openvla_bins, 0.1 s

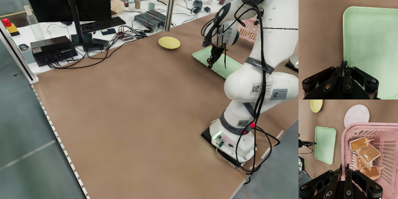R 824 -588 1295, -26 83 50, 57 -29 77, 18. L 440 -239 1216, -6 64 77, 78 -45 44, 7. Camera 766, 8 -65 -76

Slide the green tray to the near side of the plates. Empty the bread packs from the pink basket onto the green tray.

127 129 126 126 130 132 0 131 127 130 128 128 128 0
